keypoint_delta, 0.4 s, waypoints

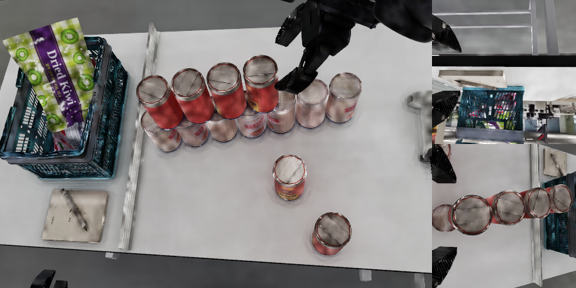R 15 617 403, -53 85 4, 8 0 100, 85. L -494 833 53, 7 31 95, 3 -95 30, 54. Camera 866, -15 91 38, 99 16 0

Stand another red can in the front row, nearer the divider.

R465555502499501496499501505 L500500500500496501500505498
